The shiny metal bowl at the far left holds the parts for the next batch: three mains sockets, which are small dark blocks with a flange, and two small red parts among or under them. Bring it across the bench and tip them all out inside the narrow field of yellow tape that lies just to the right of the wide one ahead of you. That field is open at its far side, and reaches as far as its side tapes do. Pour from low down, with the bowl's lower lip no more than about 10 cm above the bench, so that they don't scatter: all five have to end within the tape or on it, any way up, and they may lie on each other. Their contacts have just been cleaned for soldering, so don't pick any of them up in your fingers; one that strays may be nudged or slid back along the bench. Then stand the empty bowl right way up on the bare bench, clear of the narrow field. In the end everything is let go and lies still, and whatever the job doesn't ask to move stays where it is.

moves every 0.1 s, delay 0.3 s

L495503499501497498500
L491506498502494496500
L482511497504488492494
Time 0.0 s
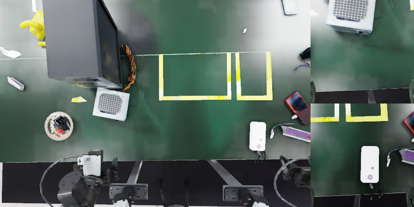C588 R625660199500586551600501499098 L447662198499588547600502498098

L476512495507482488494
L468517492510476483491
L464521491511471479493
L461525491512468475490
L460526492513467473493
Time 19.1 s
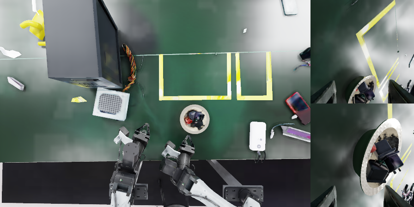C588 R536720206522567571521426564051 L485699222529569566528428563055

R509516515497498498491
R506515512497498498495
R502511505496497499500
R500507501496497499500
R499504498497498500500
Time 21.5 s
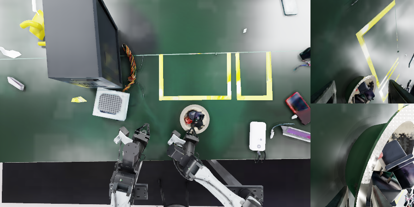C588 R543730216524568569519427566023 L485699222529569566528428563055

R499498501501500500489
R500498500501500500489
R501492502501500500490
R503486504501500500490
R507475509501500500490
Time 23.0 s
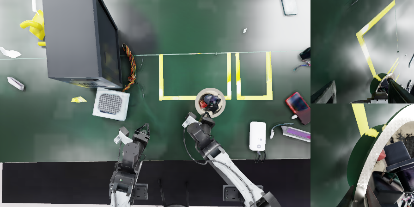C588 R564724240525569567524428565011 L485699222529569566528428563055

R537498560500494498490
R537495561501495499490
R536492563502495500490
R532490559502495500490
R530491553502495500490
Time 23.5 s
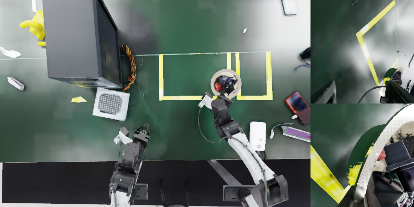C588 R584725264527570566524428566011 L485699222529569566528428563055

R523491544502495500490
R517491538502495500490
R509489529502495500490
R504487523503496501490
R499485515503496501490
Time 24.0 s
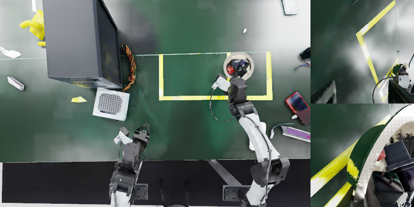C588 R600728285527570566523429566011 L485699222529569566528428563055

R497484510503497501490
R496485507503497501490
R496485507503498501490
R497486506503498501490
R497486507503498501490
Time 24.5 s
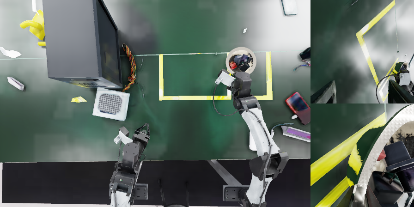C588 R603728290525570566522429567011 L485699222529569566528428563055

R497488505503499501490
R498490504
R499494502
R500495501
R500495501
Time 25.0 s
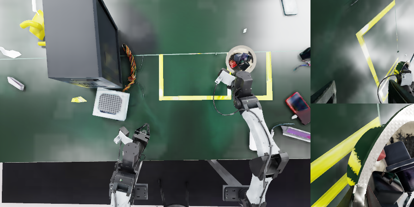C588 R602726291524570568522428566011 L485699222529569566528428563055

R500497500
R500497500
R500497500
R500497500
R500497500
R500497500
R500497500
R500497500
R500497500
R500497500
R499497501501500503490
R499496501502501507490
R498496503506504515490
R498496504509507522490
R498498500509509525490
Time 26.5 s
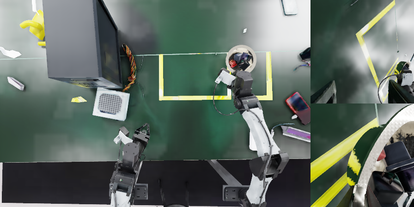C588 R602726292523570568522428566011 L485699222529569566528428563055

R498498497507510525490
R496494498507511526490
R495490499507513526490
R497486500509515528490
R498485501511517529490
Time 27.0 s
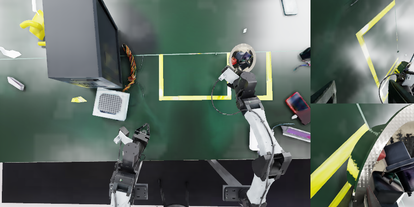C588 R602727294514566574545430555011 L485699222529569566528428563055

R501485500511519531490
R503487499510519531490
R505488498510519532490
R506487497510518532490
R508485496510517532490
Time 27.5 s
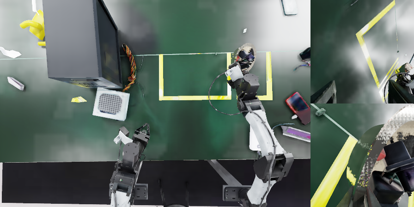C588 R602724296509559580576444533011 L485699222529569566528428563055

R509483495510516531490
R509480495511515531490
R510479493511515531490
R510480491511513531490
R511481490511512530490
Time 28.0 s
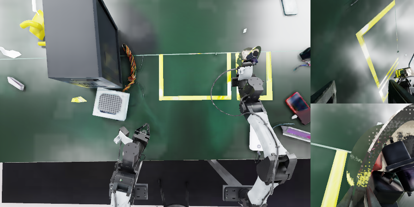C588 R605720296508549587596474506011 L485699222529569566528428563055

R511484487512510530490
R511487485512508529490
R511491483512506528490
R511495482511504528490
R510499480511502527490
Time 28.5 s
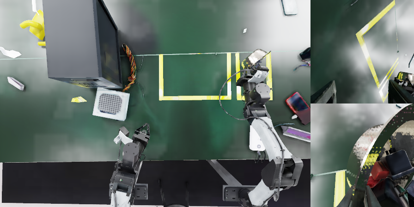C588 R611713294508535593599511487011 L485699222529569566528428563055

R509502479511501527490
R508505479510499525490
R507509479509498523490
R507511480508496521490
R507515481507495519490
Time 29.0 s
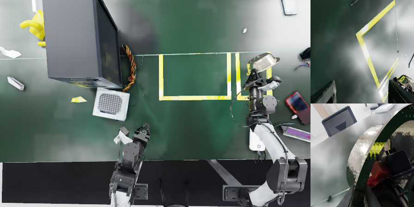C588 R617708289507515599588546487011 L485699222529569566528428563055

R505522482505493518490
R503531483503493517490
R501540486500492515490
R499549488497492513490
R497549491494494510490
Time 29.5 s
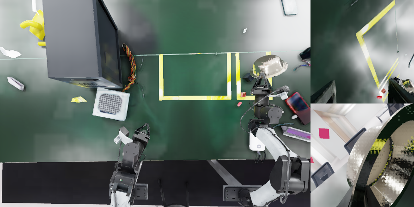C588 R622701283504492600574567503011 L485699222529569566528428563055

R495544493493495507490
R493537496493496505490
R493535499493497503490
R491533502493497502490
R490530505494497502490
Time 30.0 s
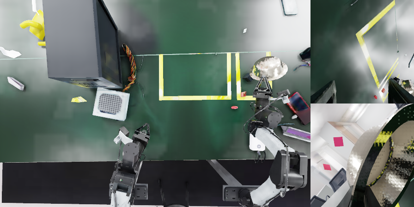C588 R624702281501484599565575512011 L485699222529569566528428563055

R490524509495498502490
R487520513495498501490
R483518515494498501490
R482518516494498501490
R483517517494499501490
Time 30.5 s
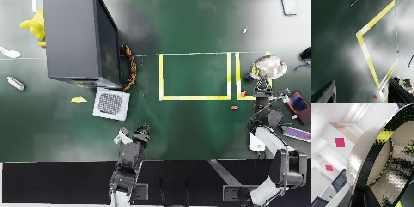C588 R624702282500483599563577513011 L485699222529569566528428563055

R484515518495499501490
R488521513494499500490
R491527507494500500490
R494532503493500500490
R494533503493500500490
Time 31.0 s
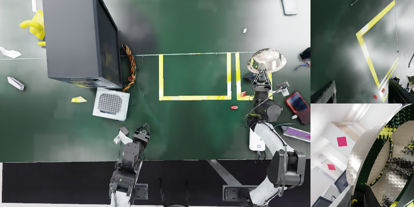C588 R619697289498482598562577515011 L485699222529569566528428563055

R493532503493499500490
R493532503493499500490
R494527501494499500490
R496515500497500500490
R499505500
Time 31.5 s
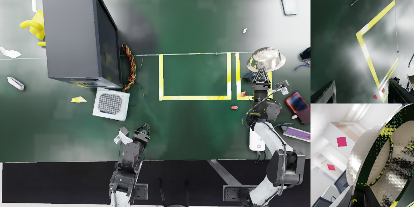C588 R618699290499484599562577513011 L485699222529569566528428563055

R500501499
hold
hold
hold
hold
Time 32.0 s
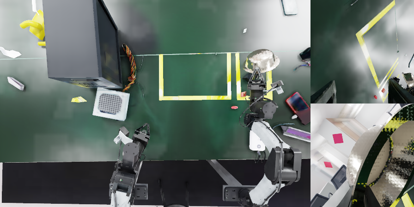C588 R617704290499488599562578510011 L485699222529569566528428563055

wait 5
R500502499
R500502500
hold
hold
hold
R497499499500498497490
R495496499500497493490
R489490498500494486490
R484483497501491480490
R477473494502486472490
R473460491505483466490
R471452484508480460490
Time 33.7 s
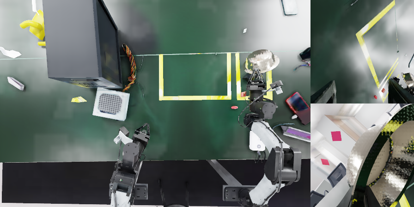C588 R616705290497490599568573510011 L485699222529569566528428563055

R470450477510478456490
R470464466510477454490
R471478458511476453490
R473492451510476452490
R476499447510476452490
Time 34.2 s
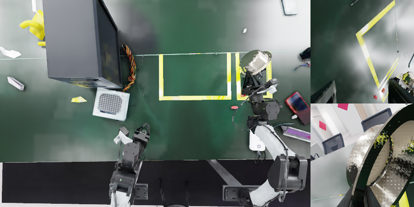C588 R605702285473500596588540525011 L485699222529569566528428563055

R478497445512476452490
R479494446514475452490
R480492448515474452490
R481492450515474452490
R479492451515473453490
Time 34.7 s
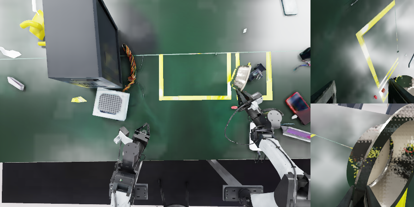C588 R596710265451524584584489552011 L485699222529569566528428563055

R478492453515473453490
R482492456515475453490
R486493458514476453490
R488495460513477454490
R490496461512479455490
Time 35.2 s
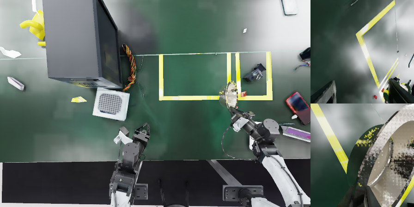C588 R588714242447552567543448574011 L485699222529569566528428563055

R489501463511481459490
R489505464509484462490
R490514469507490472490
R491521472506495481490
R495524480504500490490
